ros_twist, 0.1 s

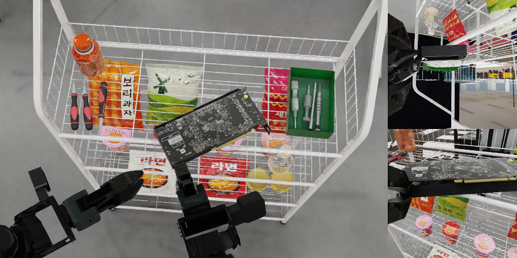R 433 67 32, 73 30 -62, -57 -24 -79, 3. L 396 149 66, 59 -80 -11, 7 -8 99, 52. Camera 138 14 1090, 35 3 -94, 8 -100 0

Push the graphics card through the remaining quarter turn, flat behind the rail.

right_twist: {linear: {x: 0.084, y: 0.065, z: -0.008}, angular: {x: 0.00, y: 0.00, z: 0.00}}
right_gripper: {position: 0.003}
left_twist: {linear: {x: 0.000, y: 0.000, z: 0.000}, angular: {x: 0.00, y: 0.00, z: 0.00}}
left_gripper: {position: 0.054}
